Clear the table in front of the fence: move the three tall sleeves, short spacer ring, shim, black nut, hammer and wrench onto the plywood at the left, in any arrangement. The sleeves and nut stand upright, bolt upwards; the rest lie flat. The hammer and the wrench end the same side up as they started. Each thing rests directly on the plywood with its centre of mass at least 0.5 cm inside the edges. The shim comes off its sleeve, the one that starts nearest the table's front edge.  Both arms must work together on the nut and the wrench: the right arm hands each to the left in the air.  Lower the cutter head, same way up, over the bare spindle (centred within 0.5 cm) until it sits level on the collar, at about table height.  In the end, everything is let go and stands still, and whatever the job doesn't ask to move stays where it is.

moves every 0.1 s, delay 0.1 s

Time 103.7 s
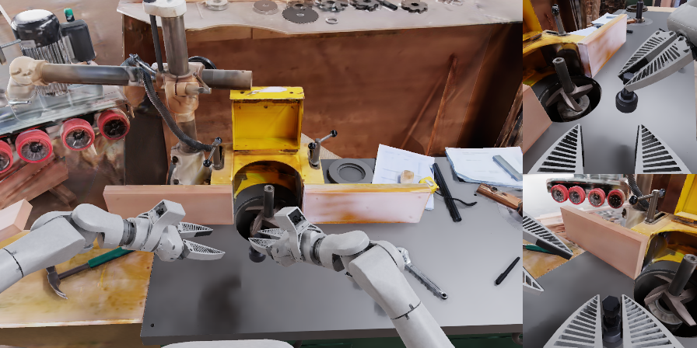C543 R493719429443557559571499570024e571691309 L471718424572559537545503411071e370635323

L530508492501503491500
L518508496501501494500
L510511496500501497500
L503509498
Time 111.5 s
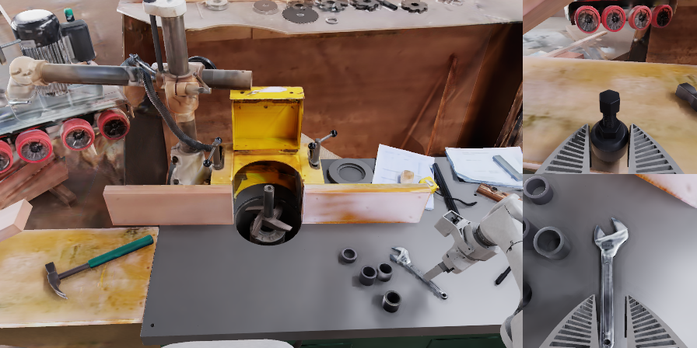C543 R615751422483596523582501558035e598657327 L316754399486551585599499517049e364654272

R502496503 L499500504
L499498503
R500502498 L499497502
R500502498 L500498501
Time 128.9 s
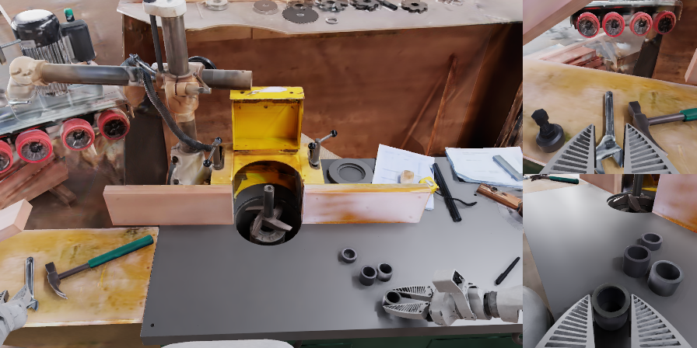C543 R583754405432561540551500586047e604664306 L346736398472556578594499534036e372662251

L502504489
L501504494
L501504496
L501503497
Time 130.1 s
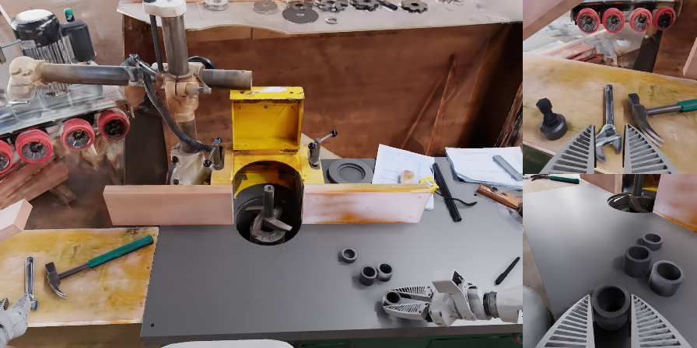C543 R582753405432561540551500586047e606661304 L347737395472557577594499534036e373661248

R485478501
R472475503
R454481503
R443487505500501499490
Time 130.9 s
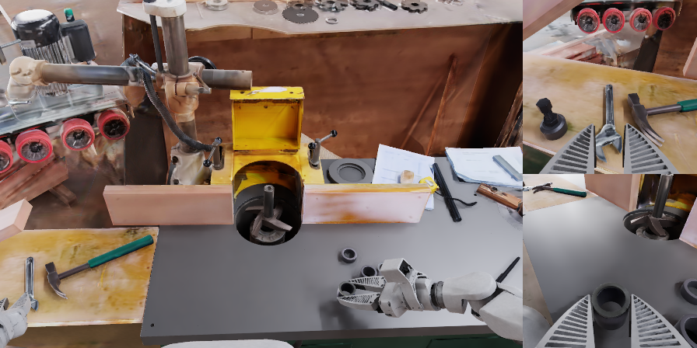C543 R548745406433562541553501585047e613649298 L347737395472557577594499534036e373661248

R431494508501500501490e493519506
R430508494497501501490
R430506497
R430496506501500500490
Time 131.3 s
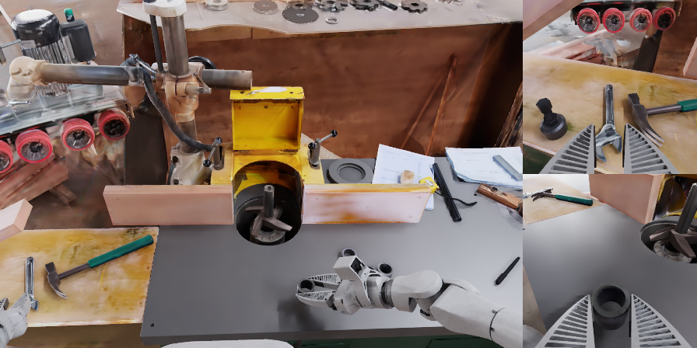C543 R518745407434562542555501584047e609657302 L347737395472557577594499534036e373661248

R430493510
R429493509501500501490e473537520
R429493508e467539521
R428498502499501501490
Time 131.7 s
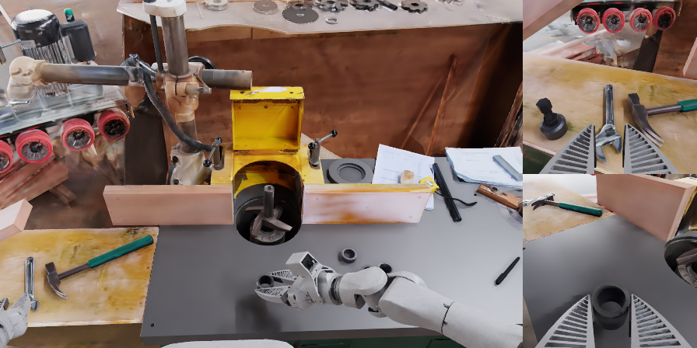C543 R492744410435562544556500583047e599669309 L347737395472557577594499534036e373661248

R428497504
R427493506
R428493508501500501490
R429493509e443527519
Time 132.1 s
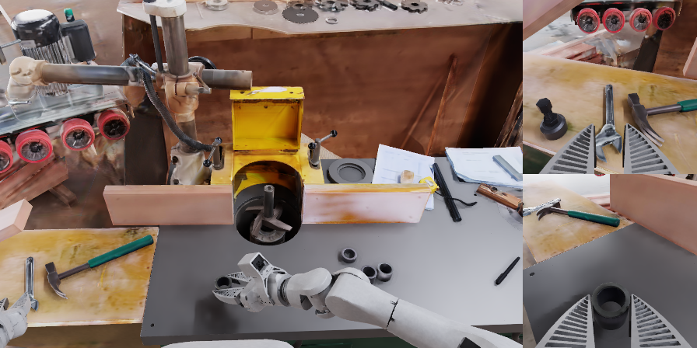C543 R465745410436562545558501582047e581681317 L347737395472557577594499534036e373661248

R428492508501501501490e438524517
R428494506
R428495505
R429492509501501501490
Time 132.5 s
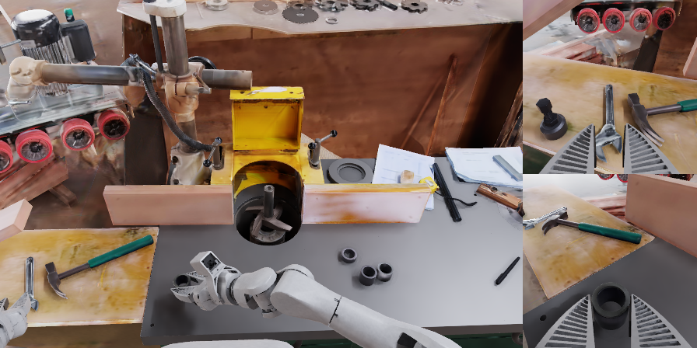C543 R437745412436562546559501581047e557688323 L347737395472557577594499534036e373661248

R431491509e434501509
R432492507
R438496505500501501490
R444497505
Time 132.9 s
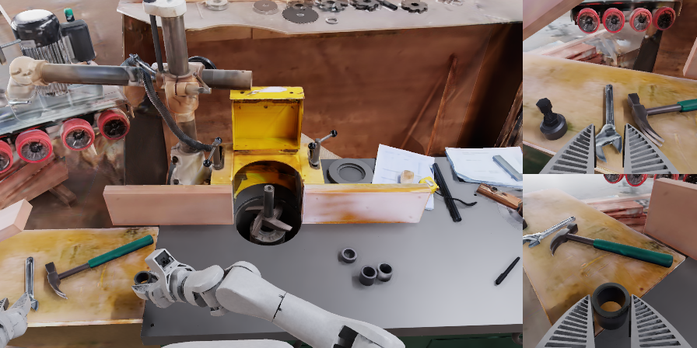C543 R413745413438563547560500580047e534687325 L347737395472557577594499534036e373661248

R453502506
R461506506
R475510505
R484511504
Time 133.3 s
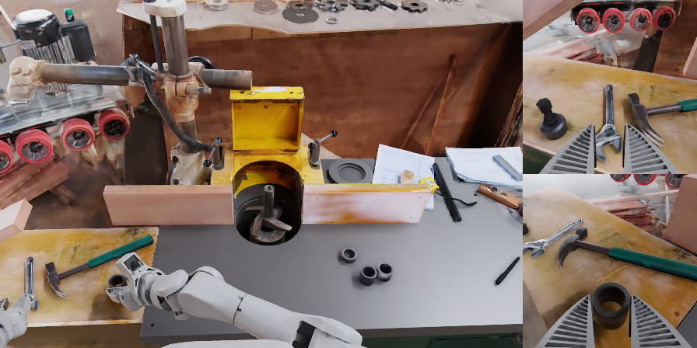C543 R398750413438562547561501580047e520683325 L347737395472557577594499534036e373661248

R492510504
R495506503
R497500503
R498497503
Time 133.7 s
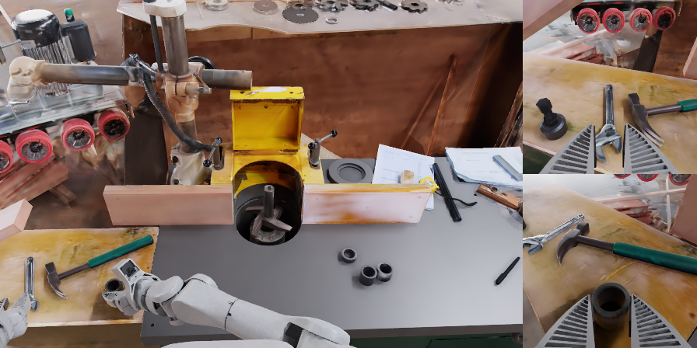C543 R397755414437562547561501579047e516682324 L347737395472557577594499534036e373661248

R498496502
R498496502
R498497502
R499497502
R499497502
R499497501
R499498501
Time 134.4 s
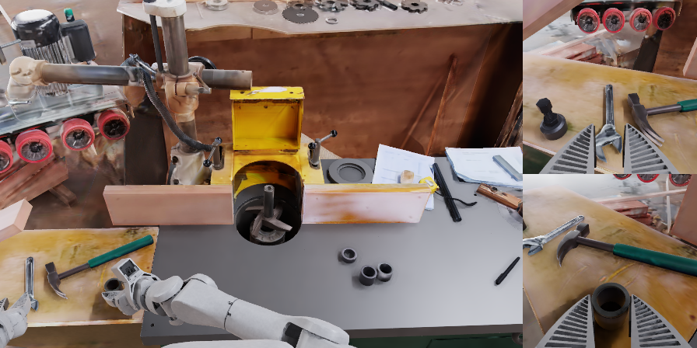C543 R396754414437562547560500580047e516682324 L347737395472557577594499534036e373661248

hold
hold
R500500500500501500514
R500500500500501500512
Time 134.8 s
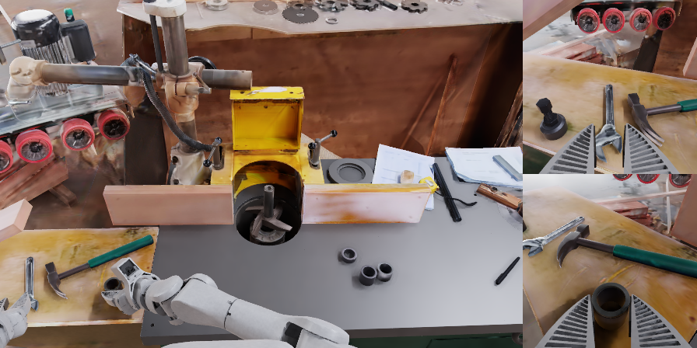C543 R396754414437562548561500580047e515681324 L347737395472557577594499534036e373661248

R500500500500500500511
hold
R502496498
R504490497
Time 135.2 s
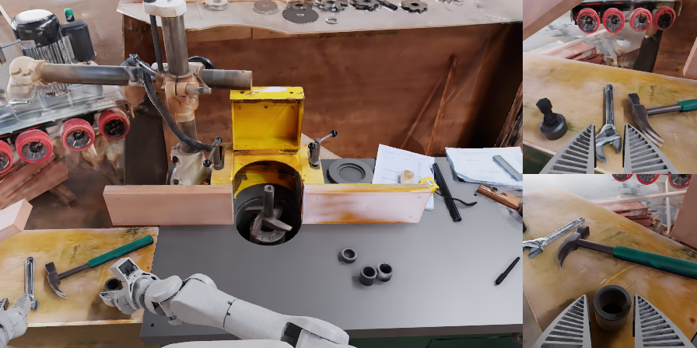C543 R396752414437561548560500580058e516682324 L347737395472557577594499534036e373661248

R506490496
R506492495
R505495495
R504498495
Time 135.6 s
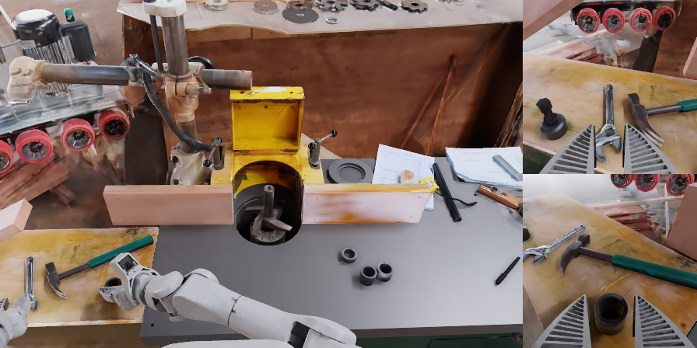C543 R397747414437560549560499580058e519683325 L347737395472557577594499534036e373661248

R503501496
R503503497
R502504497
R502504497
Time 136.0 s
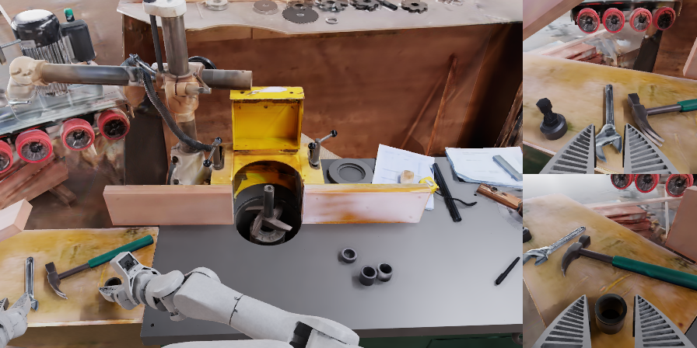C543 R397746414437561548560499580058e520683325 L347737395472557577594499534036e373661248

R502504497
R502504498
R501502499
hold
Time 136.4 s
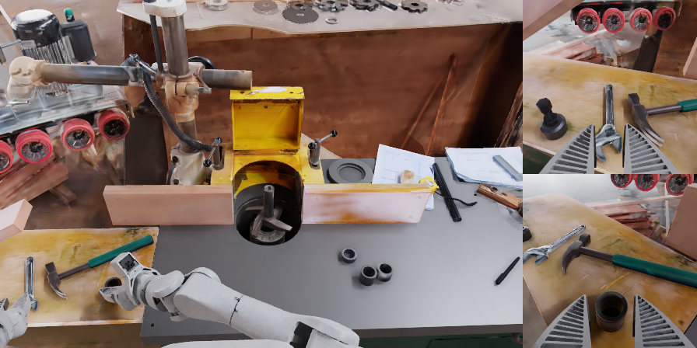C543 R398747413437561548561500580058e520683325 L347737395472557577594499534036e373661248

hold
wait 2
R500502501
R500503502
R498500501500500500495
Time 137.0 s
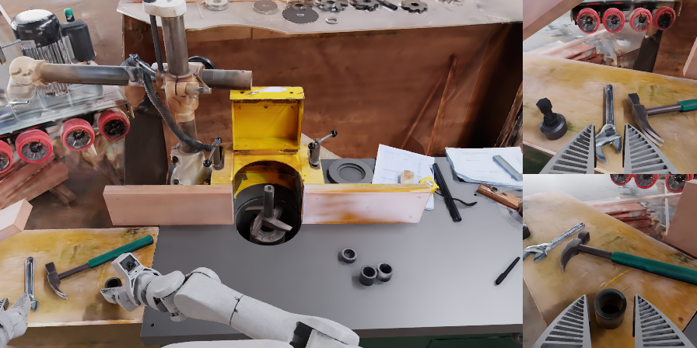C543 R399749413438562548561500579058e519683325 L347737395472557577594499534036e373661248

R497497501501500501495
R498496501501500501494
R499497502501500501494
R498498501501500500494
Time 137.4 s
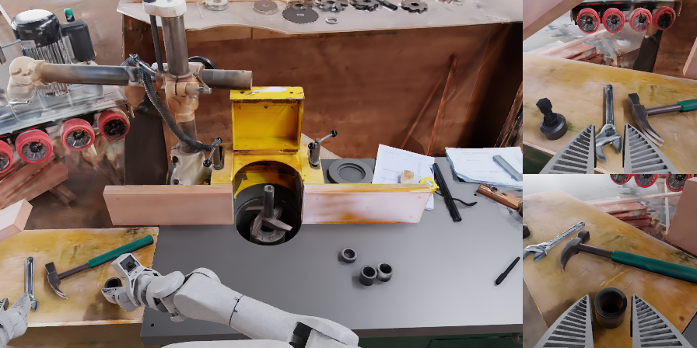C543 R398748413438562548561500579049e519683325 L347737395472557577594499534036e373661248

R499498501501500500494
R499499500500500500494
R500499501500500500494
R500500501500500500494
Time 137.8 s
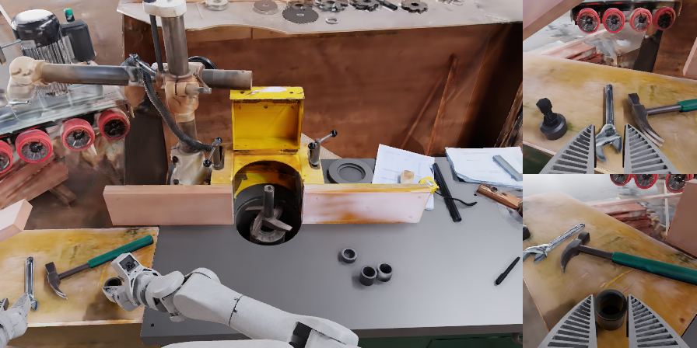C543 R398748413437562548561500579040e519683325 L347737395472557577594499534036e373661248

R500500500500500500495
R500500500500500500495
R500500500500500500507
hold
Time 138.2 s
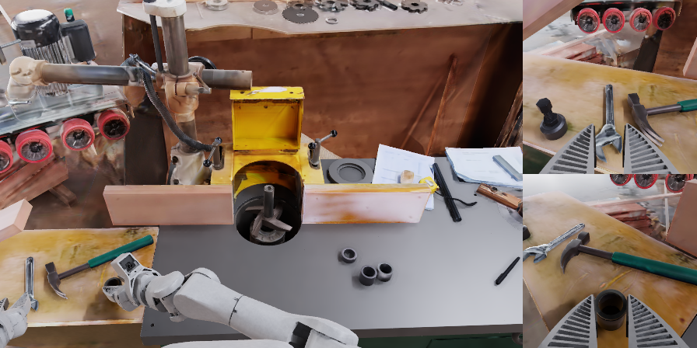C543 R398748413437562548561500579039e519683325 L347737395472557577594499534036e373661248

hold
hold
R502494502
R503488503
R514488513500502500500
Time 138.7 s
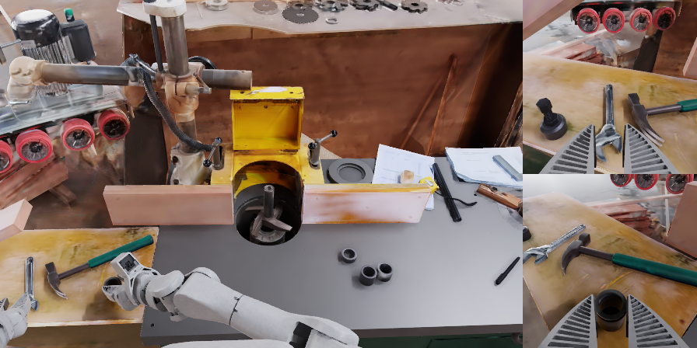C543 R398746413437561548561500579039e520683325 L347737395472557577594499534036e373661248

R522490521500504500500
R527500525500504500500
R526509524499504500500
R520517519499503500500
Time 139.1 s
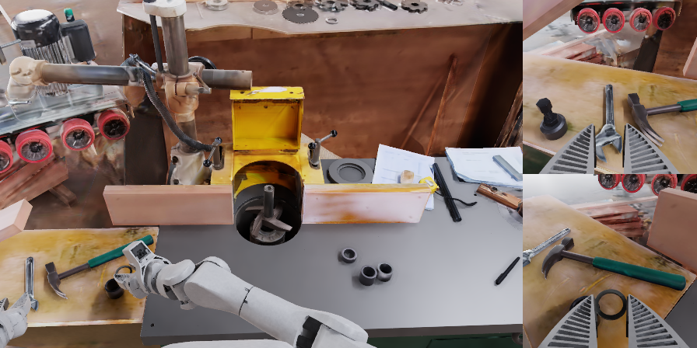C543 R407745423440561551565500576039e523683327 L347737395472557577594499534036e373661248

R512521513
R506520507
R502517504501501500500
R499512501
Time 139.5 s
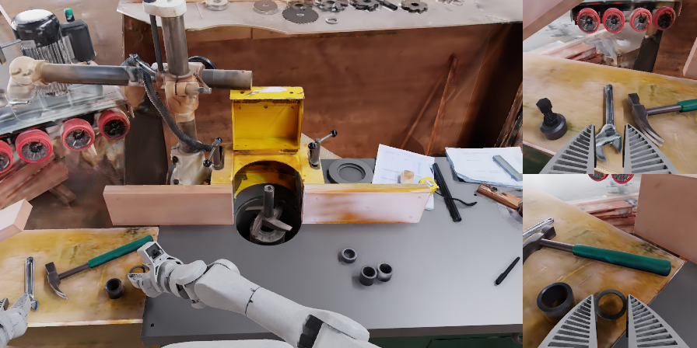C543 R411753427441561552566500575039e523683328 L347737395472557577594499534036e373661248

R498510498
R498506498
R498502498
R498500498
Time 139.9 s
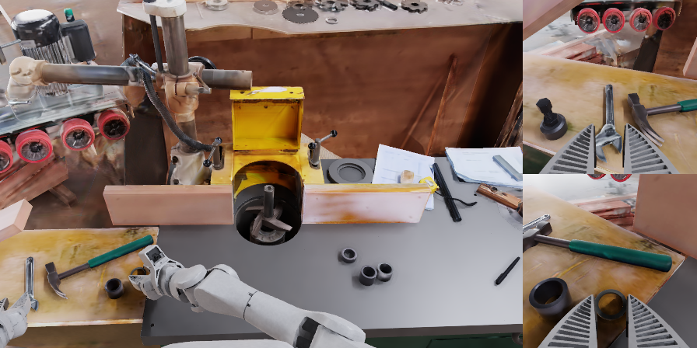C543 R411755427441561553567500575039e522683327 L347737395472557577594499534036e373661248

R499500498
R499501498
R500502498
hold
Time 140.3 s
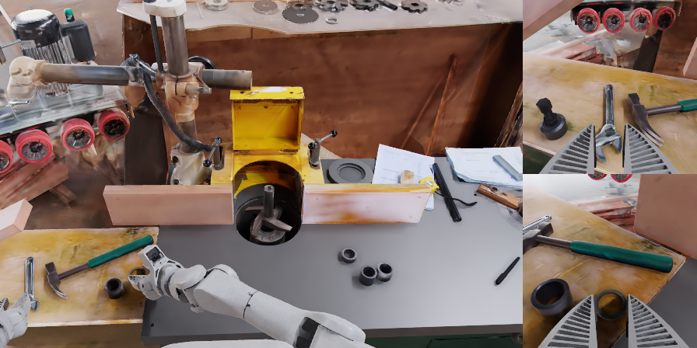C543 R410755427441561552566500575039e522683327 L347737395472557577594499534036e373661248

hold
hold
hold
hold
R499499500500500500519
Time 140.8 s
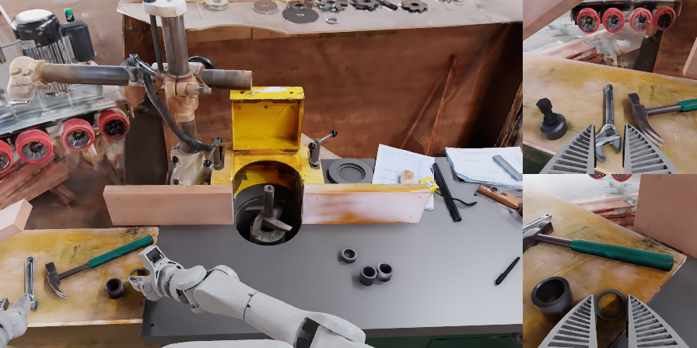C543 R410756426441561552566500575039e522683327 L347737395472557577594499534036e373661248

R499499500500500500519
R500500500500500500511
R500500500
R503493497
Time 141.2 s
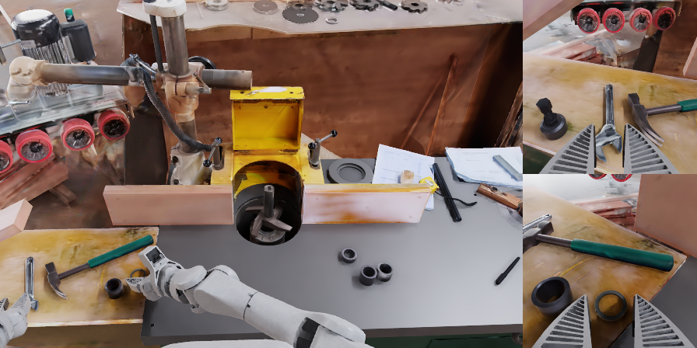C543 R410756426441561552566500575057e523683327 L347737395472557577594499534036e373661248

R506486495
R519481491
R528475489498502500500
R545478491498503499500
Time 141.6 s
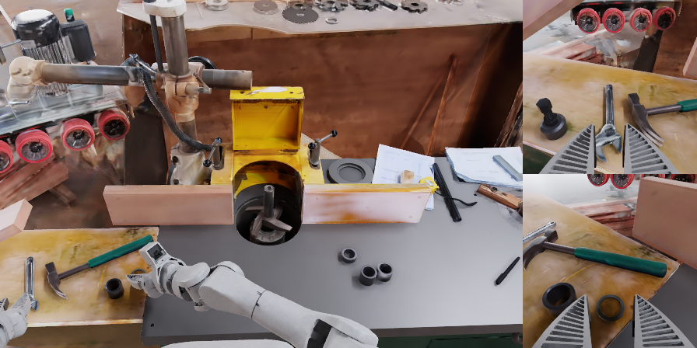C543 R414747424441560553566500575057e529685326 L347737395472557577594499534036e373661248

R557483493499503499500
R567494499499505499500
R569502502499505499500e541511481
R569506503499505499500e538508480
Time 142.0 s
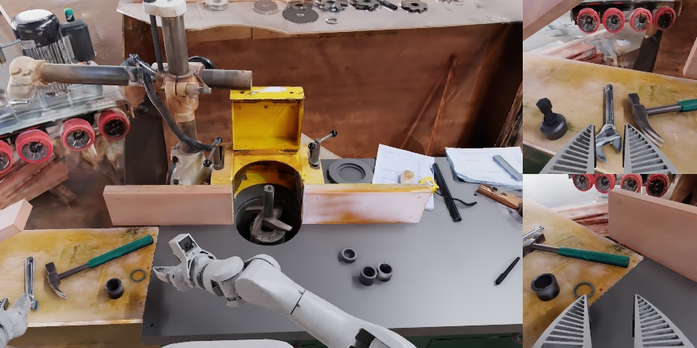C543 R439739426444560557571500570057e548690323 L347737395472557577594499534036e373661248

R569508502499505499500
R569508503498505499500
R568506504498506499500
R568504505499506499505
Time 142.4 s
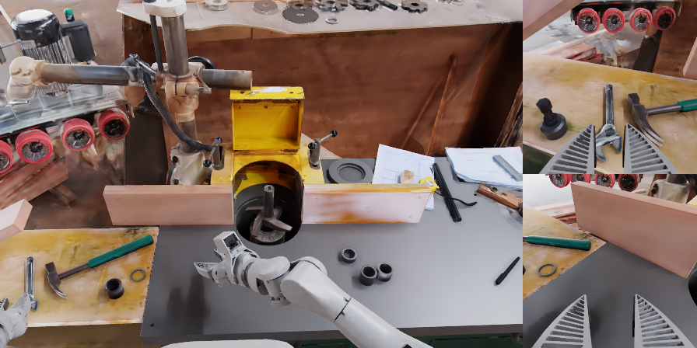C543 R466740429449561561577500564057e564690316 L347737395472557577594499534036e373661248

R567504504499505500505
R567504505499505500500e530495479
R567504505499505500500e527495479
R566506503499505499500
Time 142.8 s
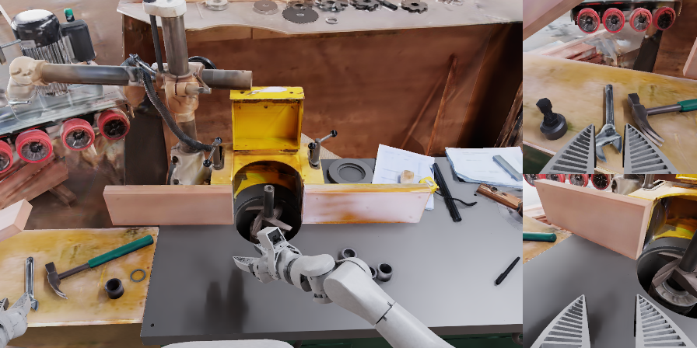C543 R493740433453561564581500559061e577688310 L347737395472557577594499534036e373661248

R567504504500505499500
R565503505500505500500
R567504505499506500500
R567504505499506500500
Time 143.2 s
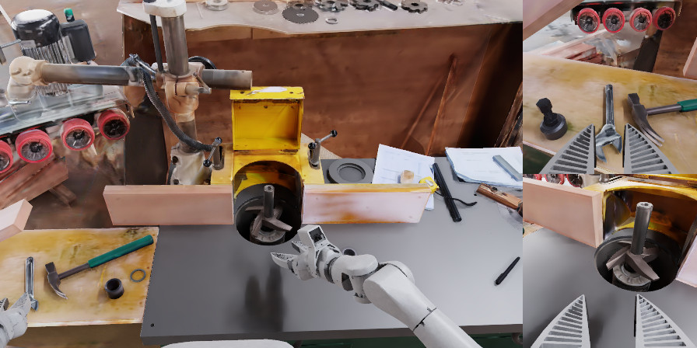C543 R519740437459561567585499553061e588683304 L347737395472557577594499534036e373661248

R567503505499506500500
R564503505499505500505e512492489
R560502505499505500505e509494491
R551504503499505500500
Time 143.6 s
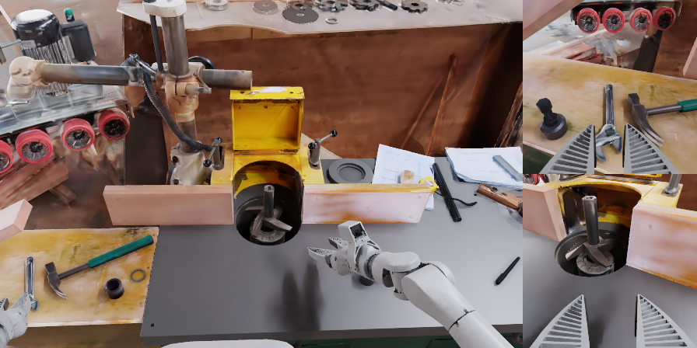C543 R541740440463561570588500547064e594679301 L347737395472557577594499534036e373661248

R546502504500504500500
R537500503
R530500503500503500500
R522499503
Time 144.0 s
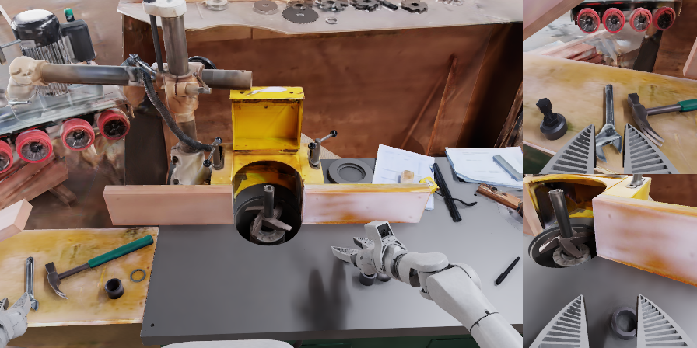C543 R559742442467562571590499543065e597677299 L347737395472557577594499534036e373661248

R515498502
R508498502
R504498502
R501497501
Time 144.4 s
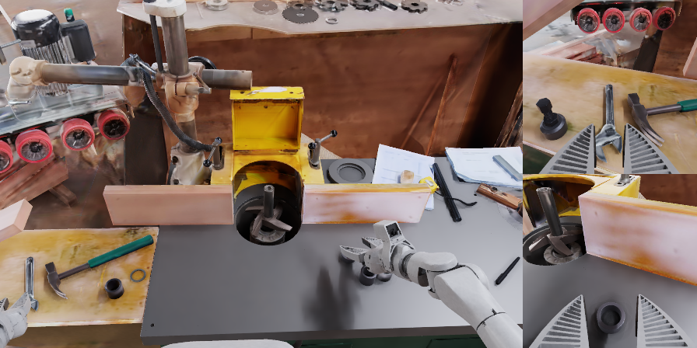C543 R563742443467562571591500542065e597676299 L347737395472557577594499534036e373661248

R501497501
R501497502
hold
hold
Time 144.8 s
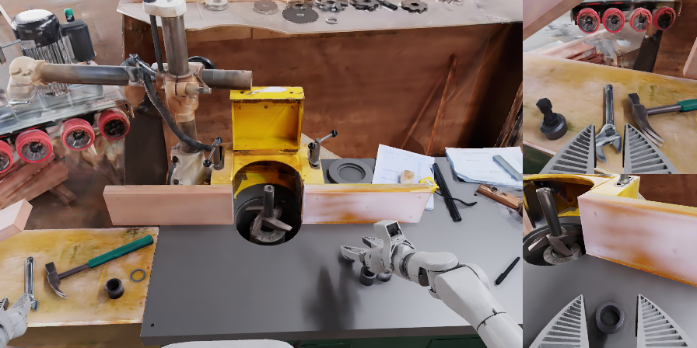C543 R563742443467562571591499542065e597676299 L347737395472557577594499534036e373661248

hold
R499506502
R498513503
R497522504
R497524506
R497520506
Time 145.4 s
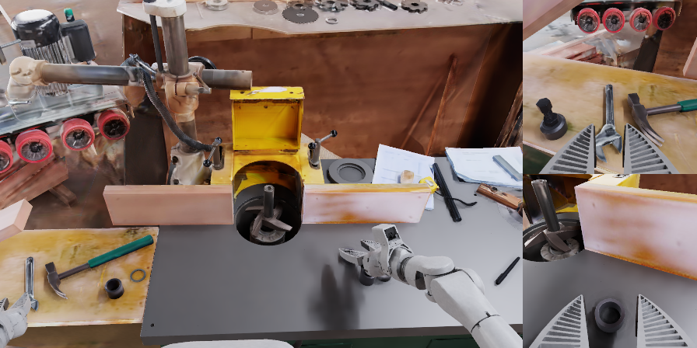C543 R563749444467562571591500542065e594679300 L347737395472557577594499534036e373661248

R498516505
R499512503
R498509502
R498505501500500500460
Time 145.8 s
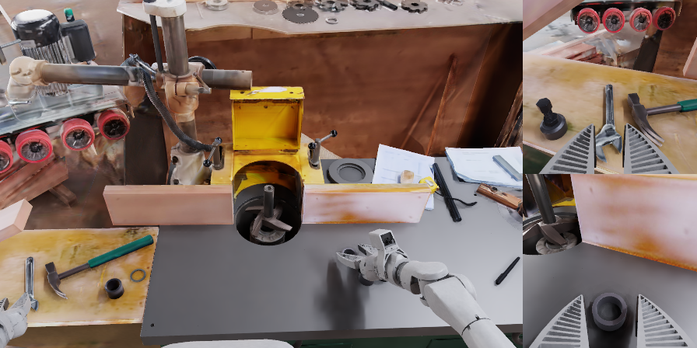C543 R562754446467562572591500541065e592681302 L347737395472557577594499534036e373661248

R499503500500500500460
R499502500500500499478
R499501500500500499480
R499502499500499499480
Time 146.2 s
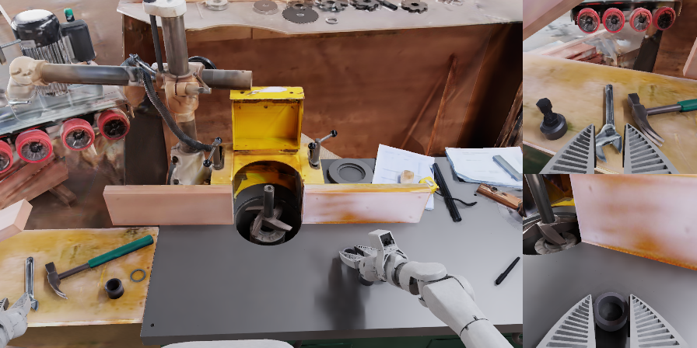C543 R562754446467561572591500541044e591681302 L347737395472557577594499534036e373661248

R500503499500499500480
hold
hold
hold
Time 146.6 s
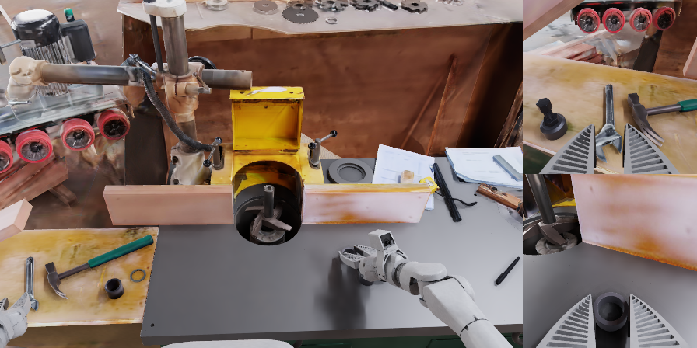C543 R562754446467561572591500542044e591681302 L347737395472557577594499534036e373661248

hold
R499493499
R499485499
R489474496
R479468492499499500490
R458476485499496500490
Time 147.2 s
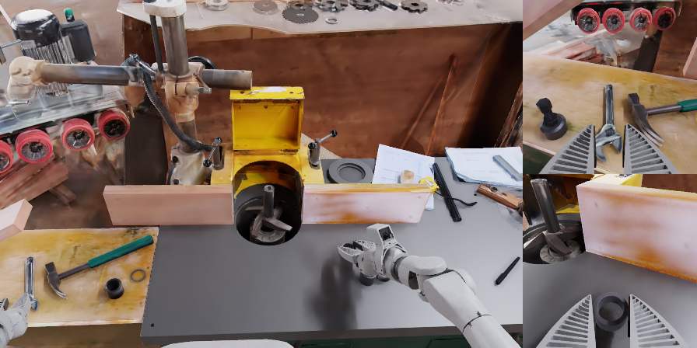C543 R557744445467561572591500542044e593680301 L347737395472557577594499534036e373661248

R445485482499495500490
R437495479499495501490
R434499479499495501490
R431502478499494502490e479519497
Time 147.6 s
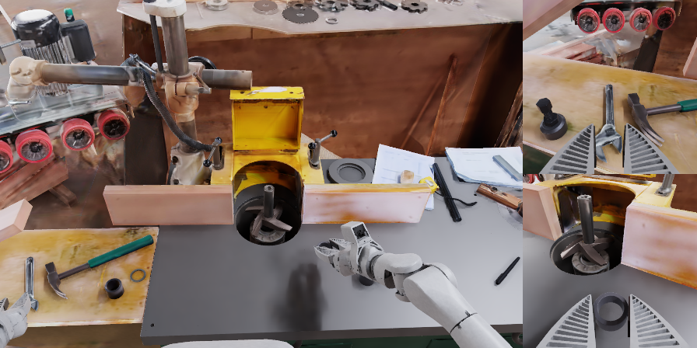C543 R535741437463562570588498548044e591682299 L347737395472557577594499534036e373661248

R432500480499494502490e475520499
R433501480499495501490
R433500481500495501490
R434496484501495501490
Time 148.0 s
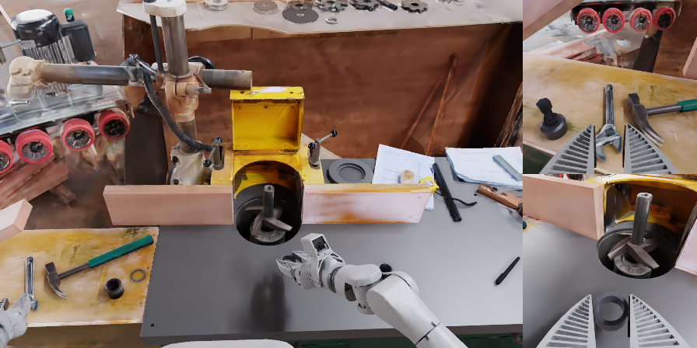C543 R508742428457562566584500555044e582689299 L347737395472557577594499534036e373661248

R434496484500495501490
R434495485500495501490
R435495486501495500490
R434495486501495500490
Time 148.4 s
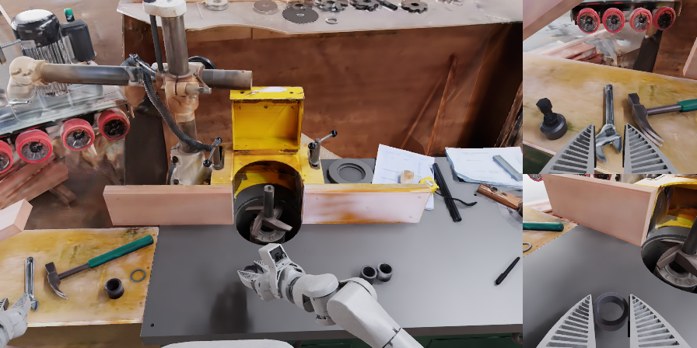C543 R482742419453562563580500560044e570694301 L347737395472557577594499534036e373661248

R434495486500495501490e459511507
R434495487500495501490e457509506
R432497485500495501490
R433496487500495501490
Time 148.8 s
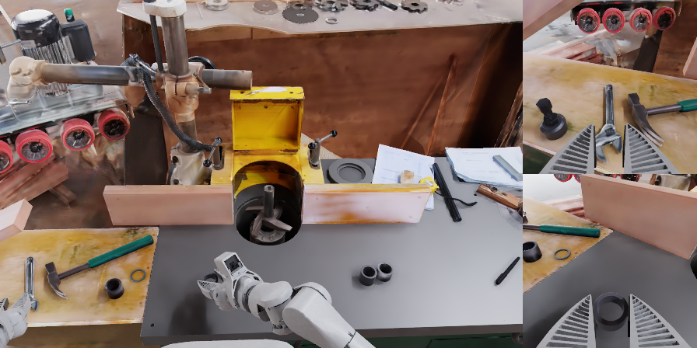C543 R455742412448562559575500566044e554697303 L347737395472557577594499534036e373661248

R435496489500495501490
R434496490500495501490
R433496490500495501490
R432495493500495501490
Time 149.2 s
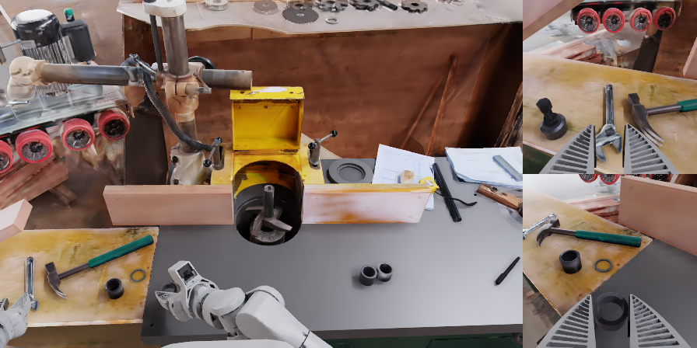C543 R432742405445562555571500571044e540697306 L347737395472557577594499534036e373661248

R431494495501495501490
R433493497501496501490e452485508
R434493497501496502490e452481508
R438498495500495502490
